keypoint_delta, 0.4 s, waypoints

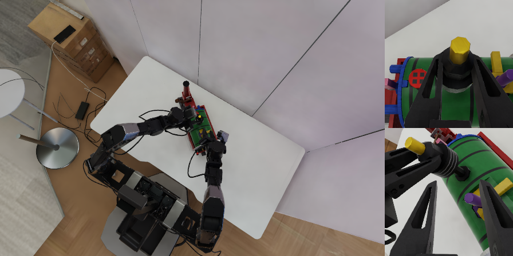R 75 1072 271, -14 44 89, 79 59 -17, 40. L 31 1087 344, 82 49 29, 33 0 -94, 27. Camera 1323, 0 97 26, 100 0 0

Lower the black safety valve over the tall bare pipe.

R500500500496497501504503499 L500515500491501526509501474
